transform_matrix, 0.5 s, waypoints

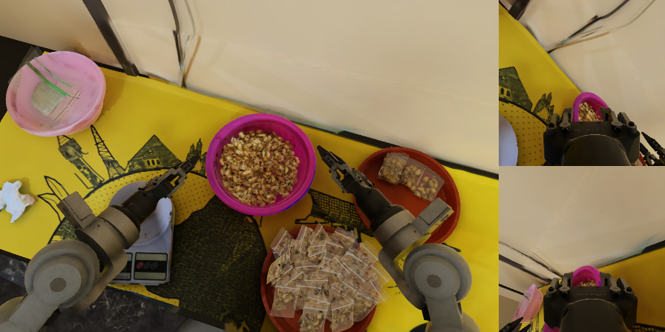R 554 -142 132, 80 51 -32, 9 -63 -77, 51. L 511 145 132, 79 -44 -42, 5 -64 77, 51. Camera 296 7 757, 33 2 -95, 8 -100 1
right matrix: 0.594 0.095 0.799 0.554 -0.587 -0.628 0.511 -0.142 0.550 -0.773 -0.317 0.132; gripper: 0.051
left matrix: 0.607 0.050 0.793 0.511 0.629 -0.640 -0.441 0.145 0.486 0.766 -0.420 0.132; gripper: 0.051

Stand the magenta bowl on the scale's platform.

right matrix: 0.609 0.093 0.788 0.564 -0.591 -0.609 0.529 -0.137 0.529 -0.788 -0.316 0.132; gripper: 0.050
left matrix: 0.609 0.079 0.789 0.520 0.654 -0.613 -0.443 0.132 0.449 0.786 -0.425 0.126; gripper: 0.050
